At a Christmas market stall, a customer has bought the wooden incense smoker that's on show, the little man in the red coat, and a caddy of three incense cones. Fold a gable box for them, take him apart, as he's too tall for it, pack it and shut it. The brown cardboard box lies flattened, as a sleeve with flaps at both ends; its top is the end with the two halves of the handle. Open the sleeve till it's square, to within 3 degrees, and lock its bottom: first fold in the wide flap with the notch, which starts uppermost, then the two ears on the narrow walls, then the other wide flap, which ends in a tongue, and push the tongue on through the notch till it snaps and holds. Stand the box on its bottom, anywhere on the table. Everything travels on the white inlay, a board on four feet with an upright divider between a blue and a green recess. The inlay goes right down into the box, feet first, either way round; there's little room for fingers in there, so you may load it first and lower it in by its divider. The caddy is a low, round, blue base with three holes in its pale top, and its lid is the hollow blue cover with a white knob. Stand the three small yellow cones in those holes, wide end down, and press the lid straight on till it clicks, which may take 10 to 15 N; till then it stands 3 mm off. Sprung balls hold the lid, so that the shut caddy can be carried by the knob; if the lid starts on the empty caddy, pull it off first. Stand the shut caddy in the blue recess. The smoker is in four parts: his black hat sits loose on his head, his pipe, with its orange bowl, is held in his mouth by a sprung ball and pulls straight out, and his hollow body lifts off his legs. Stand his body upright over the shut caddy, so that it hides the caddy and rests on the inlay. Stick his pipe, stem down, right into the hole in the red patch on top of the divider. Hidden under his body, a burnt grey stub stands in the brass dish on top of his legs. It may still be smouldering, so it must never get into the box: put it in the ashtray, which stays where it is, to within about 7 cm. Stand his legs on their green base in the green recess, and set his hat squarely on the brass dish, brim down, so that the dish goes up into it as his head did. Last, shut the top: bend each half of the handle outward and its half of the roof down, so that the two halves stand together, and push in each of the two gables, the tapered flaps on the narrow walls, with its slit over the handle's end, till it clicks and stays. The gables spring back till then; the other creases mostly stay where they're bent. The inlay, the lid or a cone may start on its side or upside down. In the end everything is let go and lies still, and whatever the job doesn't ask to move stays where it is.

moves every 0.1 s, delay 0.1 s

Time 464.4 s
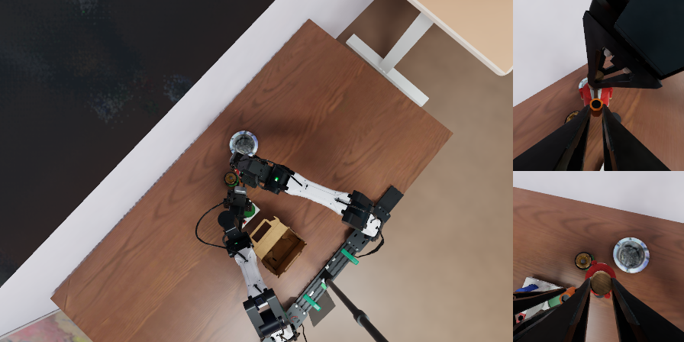C582 R485796296451584524545501589029 L484796284512534593599499487015

hold
hold
hold
hold
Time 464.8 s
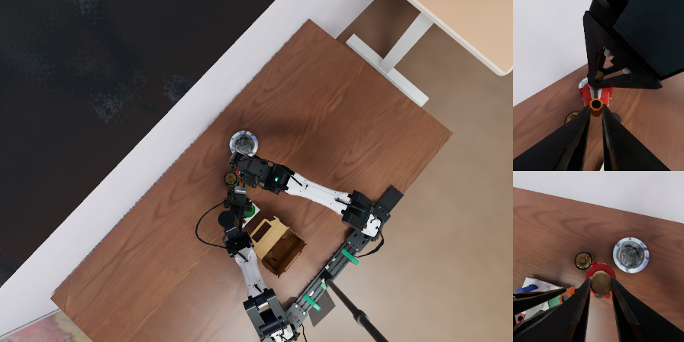C582 R485796296451584524545501589029 L484796284512534593599499488015

hold
hold
hold
hold
hold
L499502499
hold
hold
L500502499
hold
L500502499
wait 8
R504500508502502499490 L498502498499500498490
R507499516504504499490 L496503498498499496490
R511498523506506498490 L495504497498499494490
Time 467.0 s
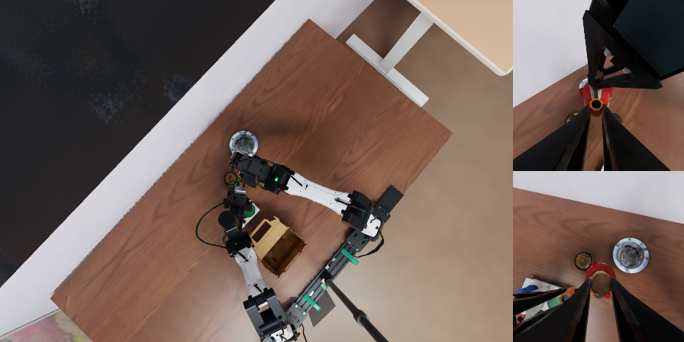C582 R484796296451584524545501589029 L484796284511534594599499488015

R514498530508508497490 L495505497497499493490
R518497537510511497490 L494506495497499492490
R521496543512513496490 L492507493497499490490
R524495549513514496490 L490508491496499489490
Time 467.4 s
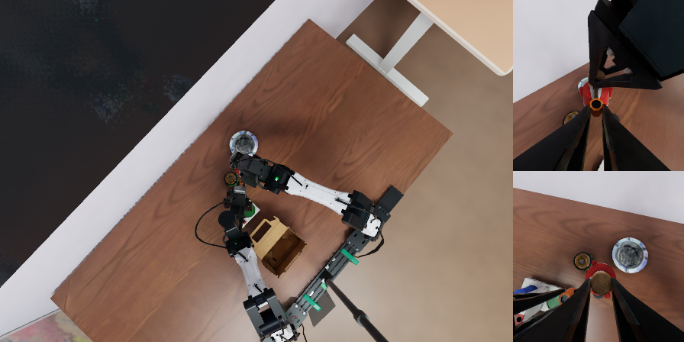C582 R485796297451584525546500589029 L484796284512534593599495489015

R527494555515516495490 L488510490496499488490
R526494551514515495490 L487509490496498491490
R520495537511511496490 L490505492498499492490
R512494523509507497490 L497499495499501493490
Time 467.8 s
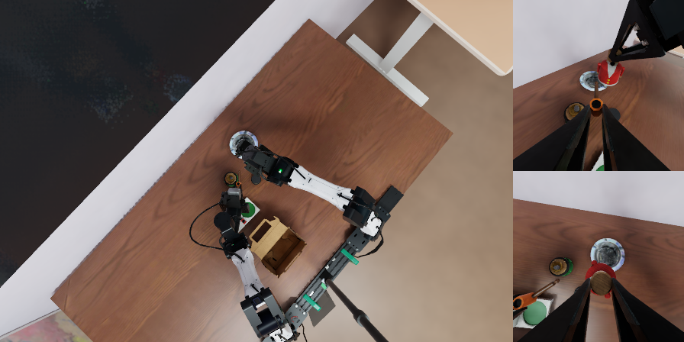C582 R491795310458582538557491582029 L480800282512537592599486493015

R510495518508506497490 L499498495500502493490
R507495515507504498490 L499497496500502495490
R507495515506504498490 L500497496501503495490
R508495516506504499490 L502496496501503495490
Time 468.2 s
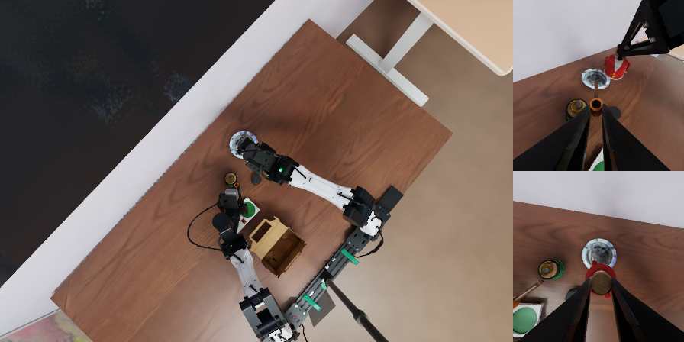C582 R493795312461581543560486579029 L479801281511538592598482496015

R508494517506504499490 L501497496501503494490
R509495518506505498490 L501496496501503494490
R510495517506504498490 L501496496501504495490
R508495515506504498490 L502496496501504495490
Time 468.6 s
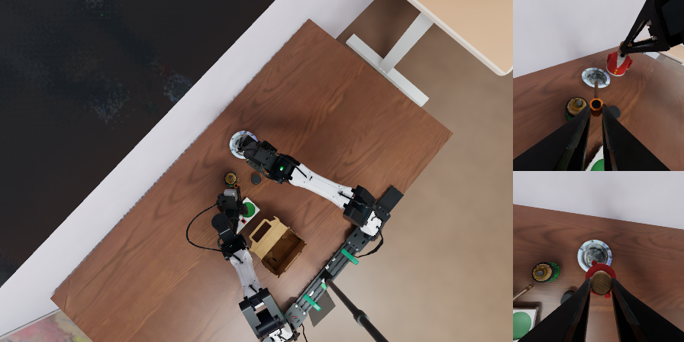C582 R494794315463580546562484577029 L478801280511538592598479497015

R507496512505503498490 L502496497501504496490
R505496510504502499490 L503496497501504497490
R504496509504502499490 L503496497501504497490
R504496508504502499490 L503496497501504497490
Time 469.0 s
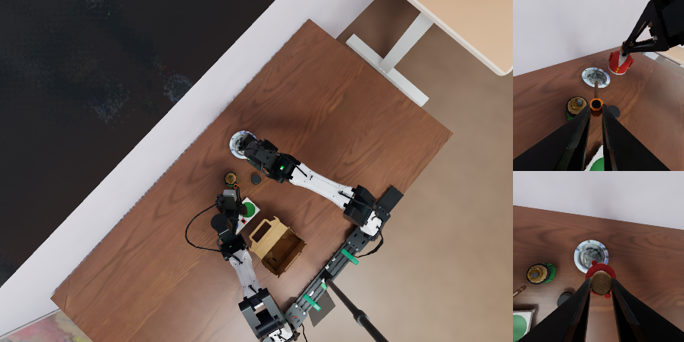C582 R495794316464580548563482576029 L478801280511538592597477497015

R504496508504501499490 L503496498501504497490
R503497507503501499490 L503495498501504498490
R503498505 L503495500501503499490
R502498503 L502495501
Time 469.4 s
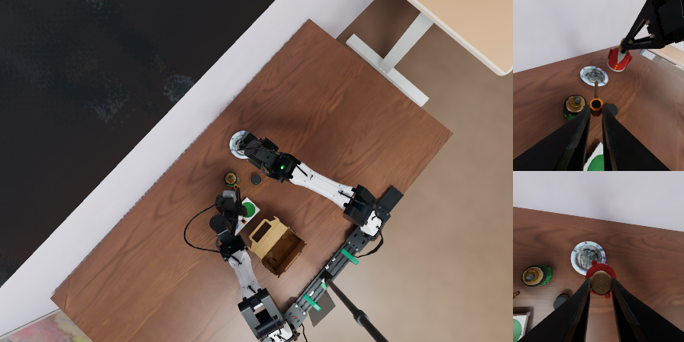C582 R496794318465579551563480575029 L479801279515538591597475495015

R500499501 L500495501
L499495502
L498495502
L498495502
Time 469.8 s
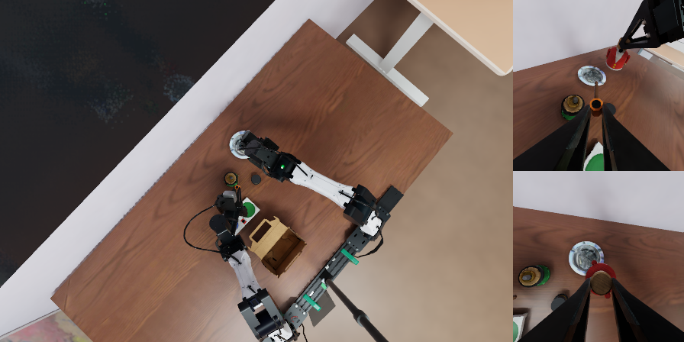C582 R496793319466579551564479574029 L479801279516538591596474494015

L498495502
L498495502
L498495502
L498495502
L498497501
L499498500
hold
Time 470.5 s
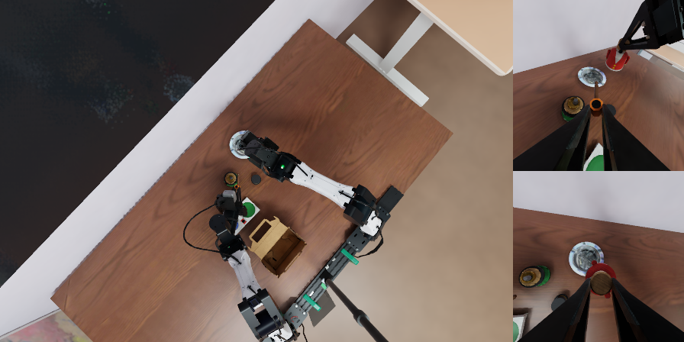C582 R496793319466579551564479574029 L479801279516537591596474493015

hold
L500498498499497498490
L500498495497494495490
L501496489492486487490
L503493483488478480490
L504488478485472474490
L505488476483468471490
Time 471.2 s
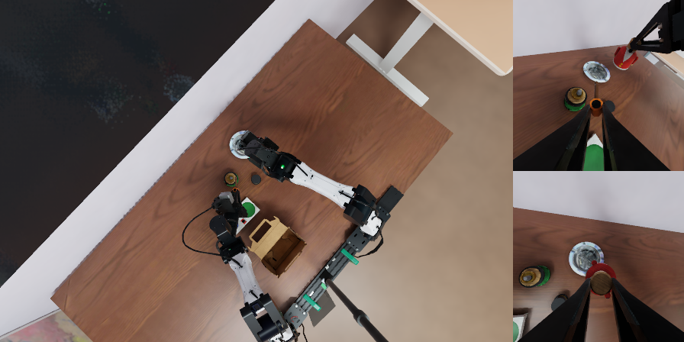C582 R496793319466579551564479574029 L477801275509545589592462510015

L508491476482466469490
L507493476482464469490
L504490478483463469490
L501483482485462471490
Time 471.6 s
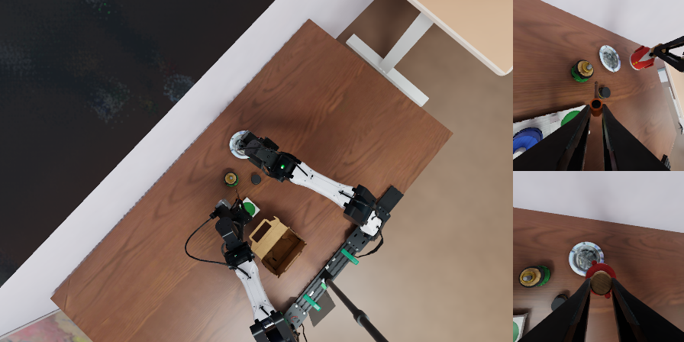C582 R496793319466579551564479574029 L480801265501566575566443549015

L501477484486462472490
L502477484486462472490
L504479484486462472490
L504482484486462473490
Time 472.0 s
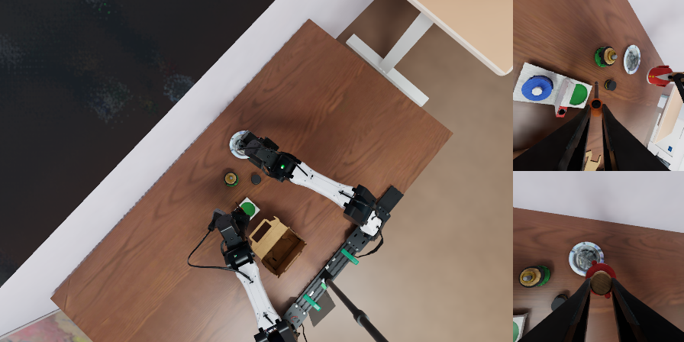C582 R496793319466579551564479574029 L481797257500582557523445580015

L504488484485463473490
L504495484484464472490
L504502487484467473490
L502505488485470475490
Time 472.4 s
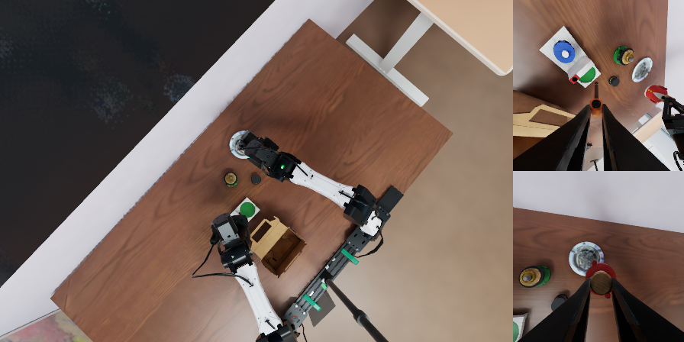C582 R496793319466579551564479574029 L484791249507591541479461590015

L502504491488475479490
L503504493491479482490
L503504497494485487490
L503505498495489490490
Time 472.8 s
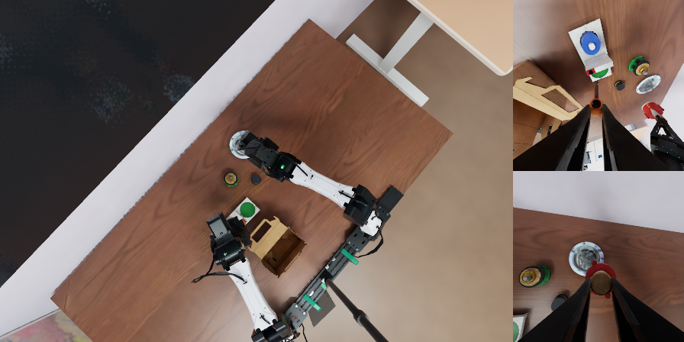C582 R496793319466579551564479574029 L484790245516593532452479585015

L503513501495493492490
L502521502494495493490
L502524502494497494490
L501523501494498495490
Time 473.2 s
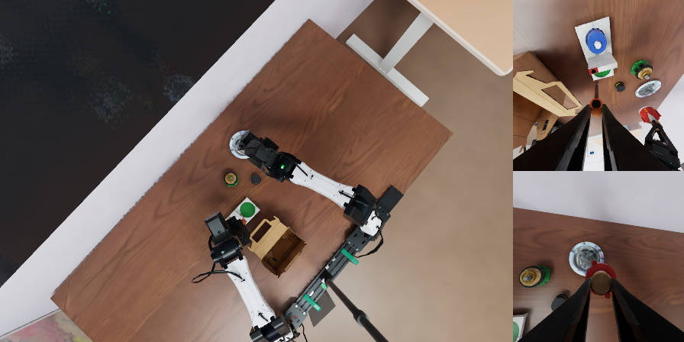C582 R496793319466579551564479574029 L484791245519593530445485582015

L502515500496498496490
L502511500497499497490
L502508500498499497490
L502508500498499497490
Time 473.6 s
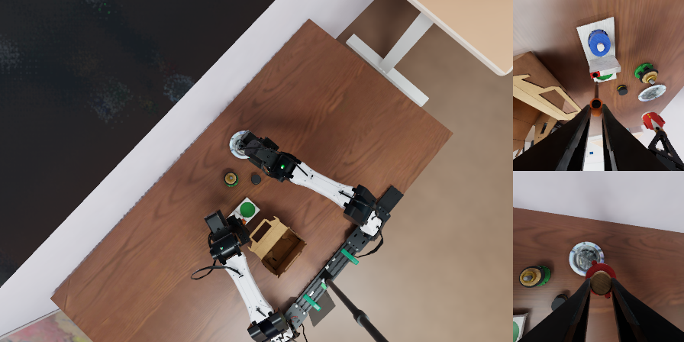C582 R496793319466579551563479574029 L484794245520594528445487582015

L502508500498499497490
L502509500498499497490
L501508500498499498490
L501505500
L501503499
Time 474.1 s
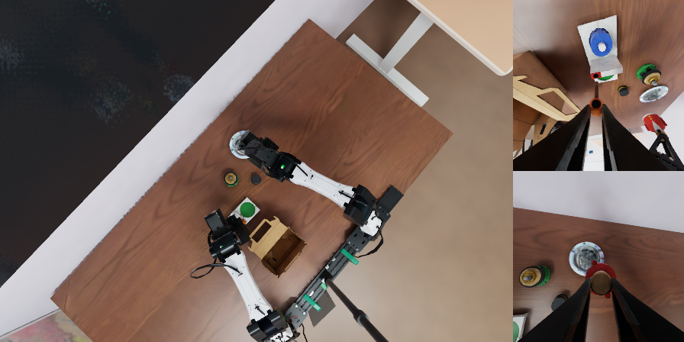C582 R496793319466579551563479574029 L484796245522594527444489582015

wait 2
L501502500
L501504500
L501507501499500499490
L501509501
L501511501498500499490
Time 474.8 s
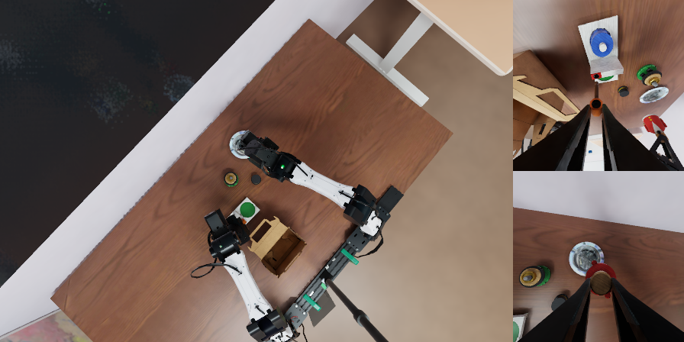C582 R496793319466579551563479574029 L484796246522594527443490582015

L501511500497500499490
L501509500
L501506500
L501503500
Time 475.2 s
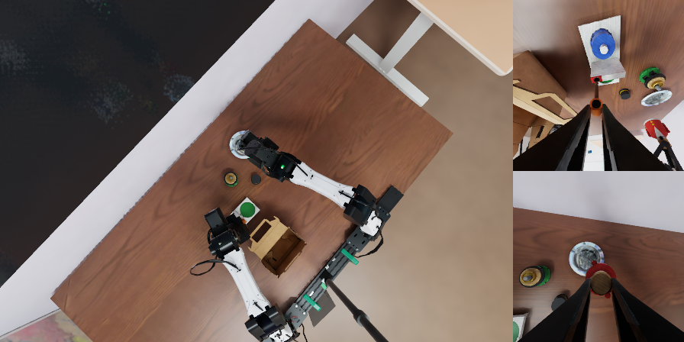C582 R496793319466579551563479574029 L484799246523594525443492582015

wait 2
L502501501
L503501502500502500490
L502502502
L501503501
L501504501
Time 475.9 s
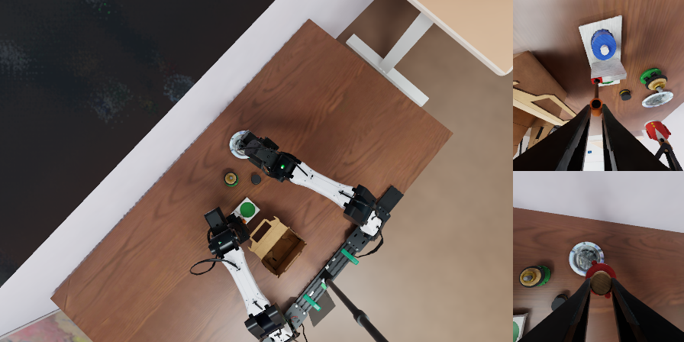C582 R496793319466579551563479574029 L484800246524594524443493582015

L501505501499501500490
L501507501
L500509501
L500508501499501500490
L500509501498501499490
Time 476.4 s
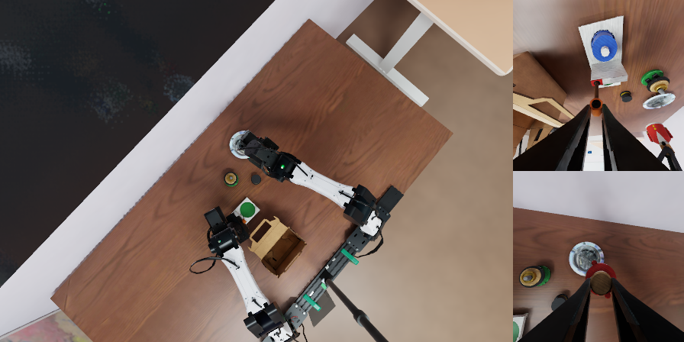C582 R496793319466579551563479574029 L484801246524594523443494582015

L500510500
L500509501
L501504501
L501503501
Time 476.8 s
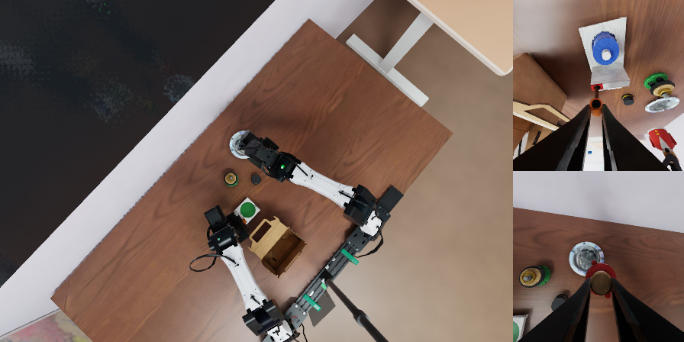C582 R496793319466579551563479574029 L484804246525594522443497582015

L501503501
L501503501
L501503501
L501503500
L501503500
L501503499
hold
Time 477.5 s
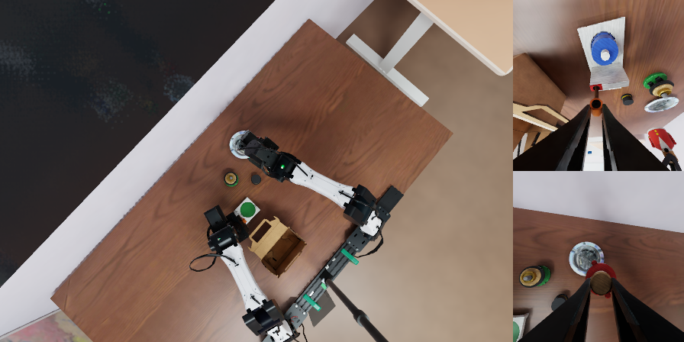C582 R496793319466579551563479574029 L484804246525594522443496582015

hold
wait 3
L500503500499501500490
L500505501
L500508501498500499490
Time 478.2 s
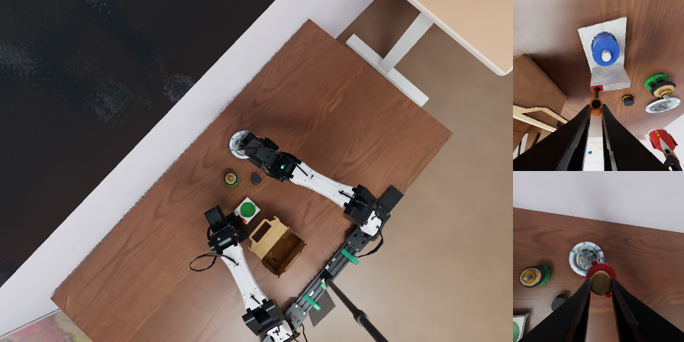C582 R496793319466579551563479574028 L484805246525594521443497582015

L500509501
L500506501
L500506501498500499490
L500509501
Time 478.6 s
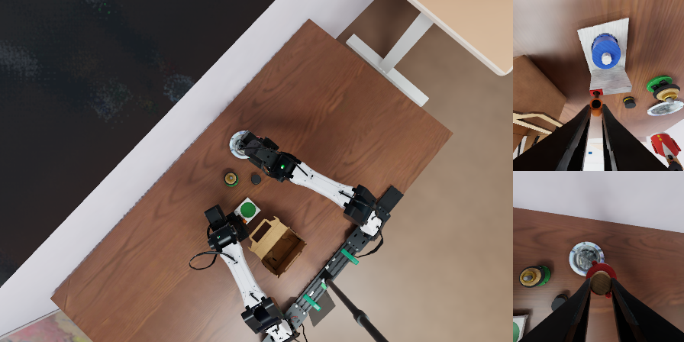C582 R496793319466579551563479574028 L484807246526594520443498582015

L500510501
L500512501497500499490
L500513501497500499490
L500513501497500499490
L500513501497500499490
L500513501497500499490
L500513501497500499490
L500513501497500499490
L500513501497500499490
L500513501497500499490
L500513501497500499490
L500513501497500499490
L500513500497500498490
L499513500497500498490
L499513500497500498490
L499512499497500499490
L498512499497499499490
L498512499497499499490
L498512498497499499490
L498512498496499499490
L498512498496499499490
L497512498497499499490
L497511498497499499490
L498511498496499499490
L498511498496499499490
L498511498497499499490
L498511498497499499490
L498511498497499499490
L499511498497499499490
L499511498497499499490
L499511498496499499490
L498511498497499499490
L499509499
L500508500498500499490
L500508500498500499514
L499508500
L499507500498499500496
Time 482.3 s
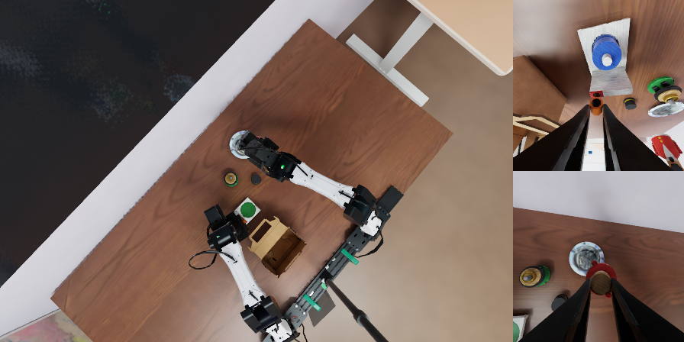C582 R496793319466579551563479574028 L484808246527594519443500582022

L498501500499499500489
L498498500500499501495
L498497500
L498498500
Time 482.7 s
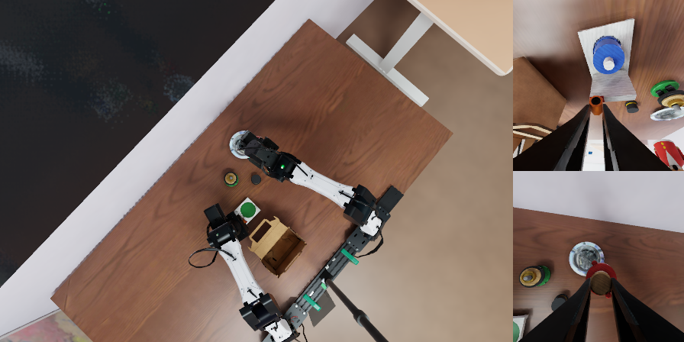C582 R496793319466579551563479574028 L484810246528594518443501582016

L498497500
L499497501500500500508
L499497501500500500508
L498497502501500501505
L498498502
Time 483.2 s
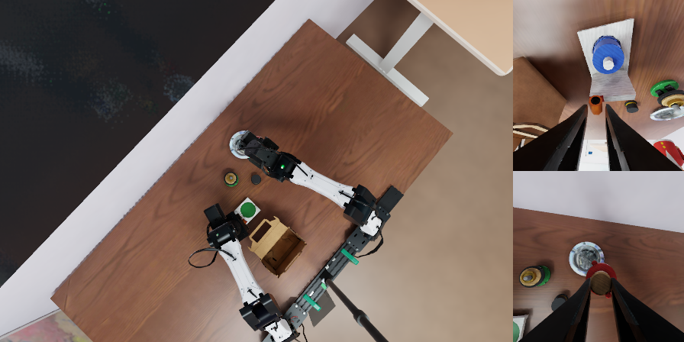C582 R496793319466579551563479574028 L484810246527594518443501582023

L499498501
L499498501
L499498501
hold
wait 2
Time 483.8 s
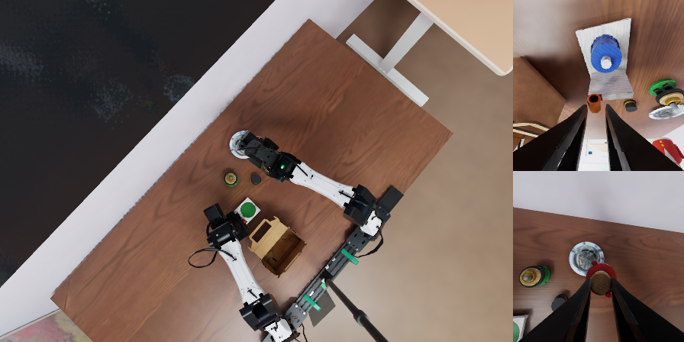C582 R496793319466579551563479574028 L484809247527594519443500582024

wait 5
L500494500501500500500
L500488500503500501500
R497495495500498500490 L500479501505500502500
R494491490499496500490 L501471500507500503500
R485481476498489501490 L496470496508504506506
R476472464497483503490 L492472490507508507506
R469471449497477503490 L482478475507518513510
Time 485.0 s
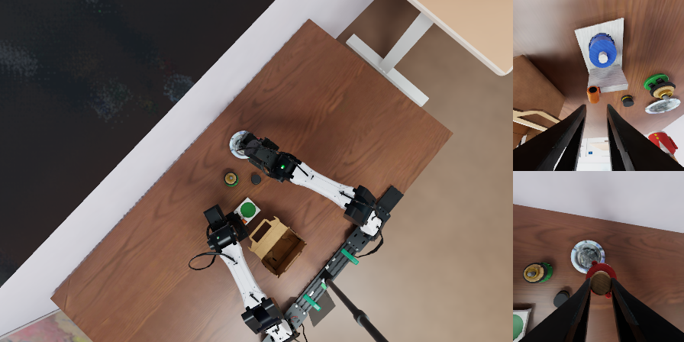C582 R495791316465580548560480577028 L483804247524594522444495583028

R467473441496474504490 L470482462507527517507
R470476438496472504490 L462482447506536523512
R474477437496472505490 L459480443506542527509
R478478436496472505490 L463481439503547529512
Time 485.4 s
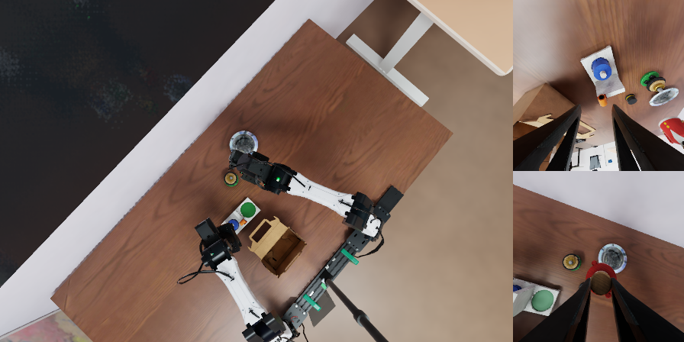C582 R485788299454582534539484591028 L474799235515596524466483592042

R480477434496471506490 L466483437500550529508
R484478432496471507490 L472487436496551528510
R487481431496471507490 L475489436493551528507
R492488429495471506490 L481492441491547525505
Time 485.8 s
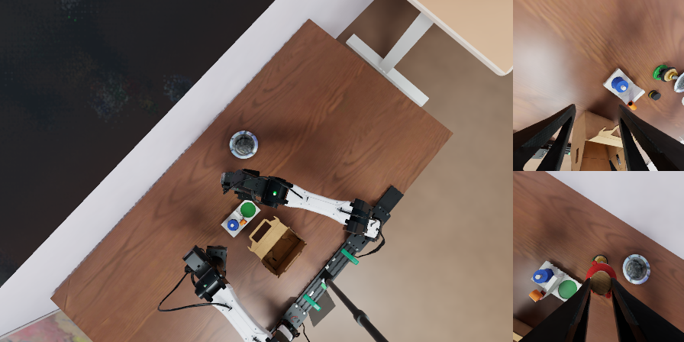C582 R478786280445582517513489598028 L463793216499598522513478597056

R496496428495471505490 L485493446490544522500
R499503430495471505490 L491496456490537517500
R502505431495472505490 L494498463491531514500
R506506440496475504490 L496499473493523510500
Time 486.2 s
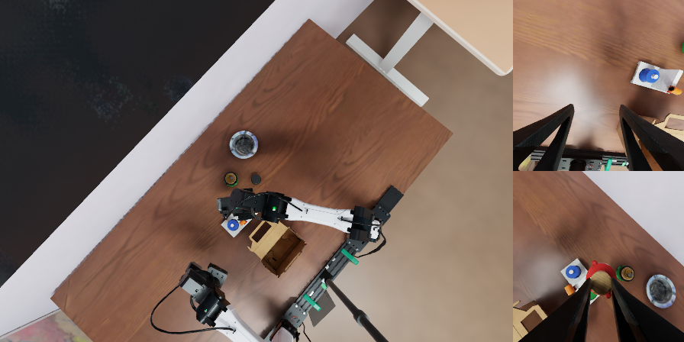C582 R475787260440580497486493599028 L458791201486598517552492585059

R507506448496478504490 L498499480495517507500
R508502462496483504490 L500500488497511505500
R508498472497488504490 L501501492498507503500
R506503481497492501490 L502501494499504502500
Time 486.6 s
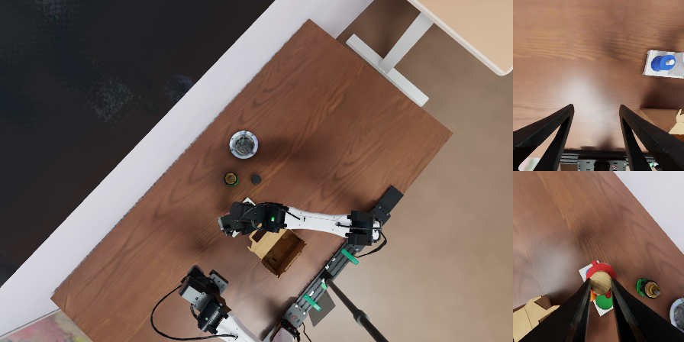C582 R475793246440578483468496595028 L457790197483597515565500576059

R504509487498494499490 L502500494
R503512490498496498490 L502500494
R502517491498497497490 L502500495
R502517491498497497490 L501500496
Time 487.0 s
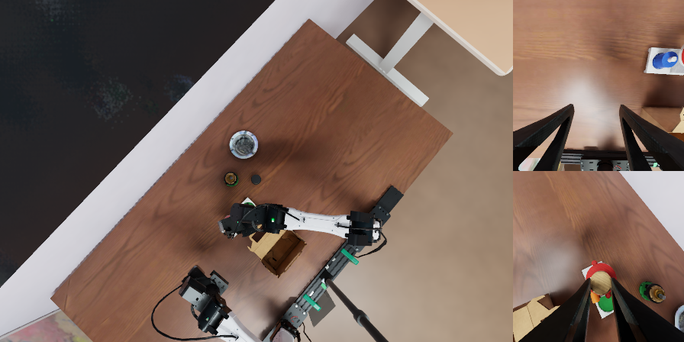C582 R475793245440578481465496593028 L457790196482597515567501574059

R503517491498497497490 L501500498
R504514491498497497490
R504512491498497498490
R504512491498497498490
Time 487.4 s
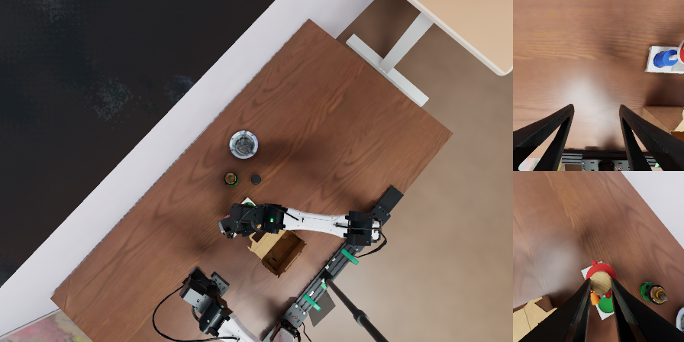C582 R475794245441578480464496593028 L457790195482597515567501574059

R504512491498497497490
R504510493498498498490
R503507495
R502504498
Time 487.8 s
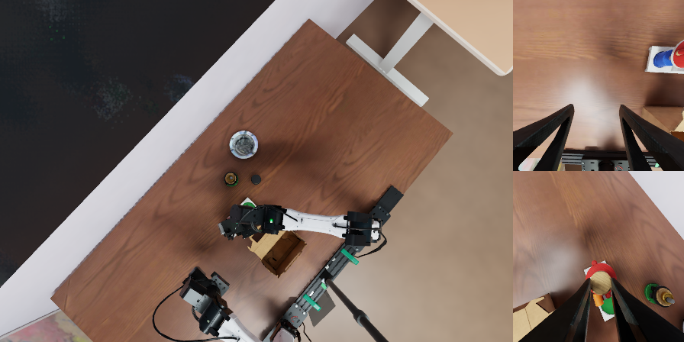C582 R475797243442579478463498593028 L457790195482597515567501574059

hold
R499498500
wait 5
R499500501
R498501501
R497505501
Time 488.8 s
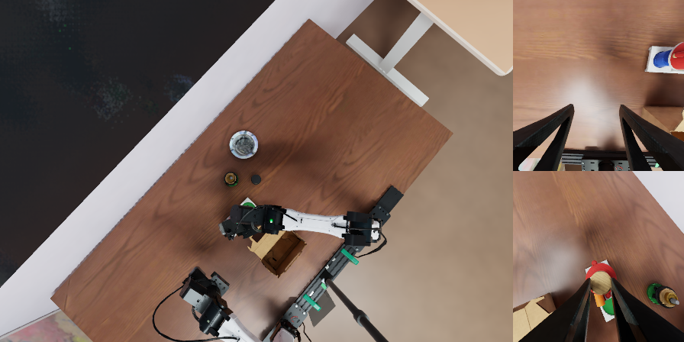C582 R476798242443579478462499593028 L457790195481597515567501574059

R497508501
R498509501
R500512500500500497490
R500513500500500496490
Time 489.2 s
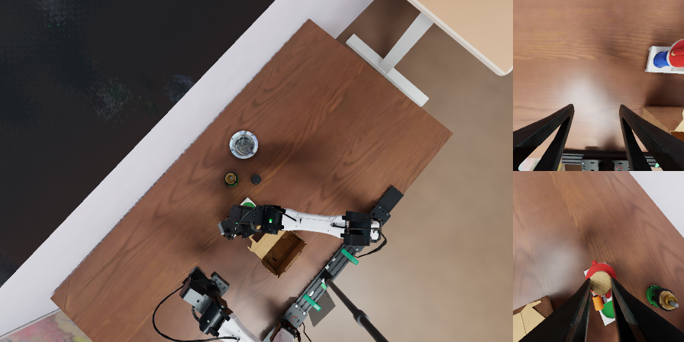C582 R474798242442578478462498593028 L457790195481597515567501574059

R500512500500500497490
R500510501
R500508501500500498490
R500507501
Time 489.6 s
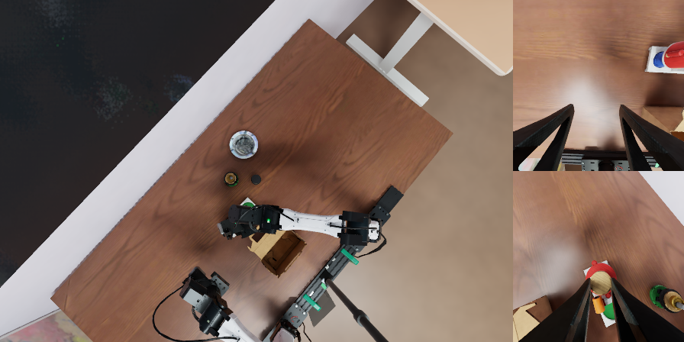C582 R474801242443579477462499593028 L457790195481597515567501574059

R500507501
R500504501
R500502501
R500502501
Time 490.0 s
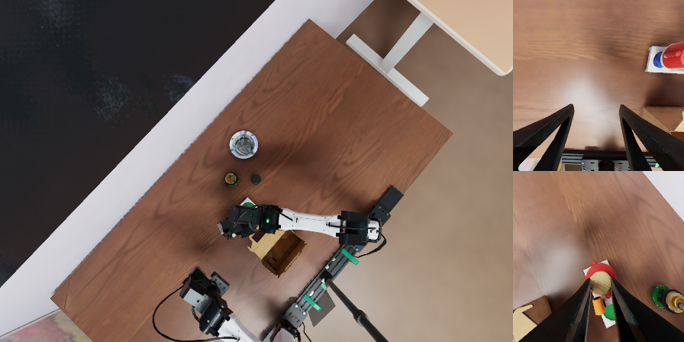C582 R474802242444580477462500593028 L457790195481597515567501574059

R500502501
hold
hold
hold
hold
